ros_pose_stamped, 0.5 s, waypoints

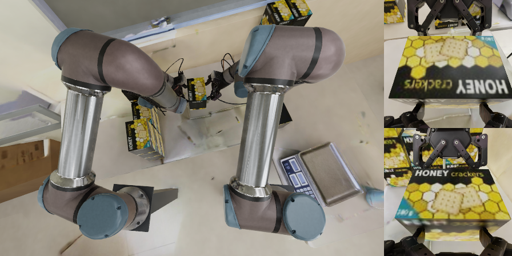R 594 -42 212, -6 63 -78, 100 8 0, 88. L 582 65 207, 5 -51 -86, -100 -7 -1, 88. Camera 83 1 1175, 29 4 -96, -1 -100 -4
right_pose: {position: {x: 0.5942, y: -0.0425, z: 0.2116}, orientation: {x: -0.638, y: -0.693, z: -0.225, w: 0.248}}
right_gripper: {position: 0.0876}
left_pose: {position: {x: 0.5817, y: 0.0652, z: 0.2070}, orientation: {x: 0.706, y: -0.657, z: 0.197, w: 0.174}}
left_gripper: {position: 0.0876}

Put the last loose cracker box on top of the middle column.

right_pose: {position: {x: 0.5748, y: -0.0147, z: 0.2390}, orientation: {x: -0.634, y: -0.695, z: -0.228, w: 0.252}}
left_pose: {position: {x: 0.5641, y: 0.0810, z: 0.2365}, orientation: {x: 0.701, y: -0.660, z: 0.203, w: 0.176}}
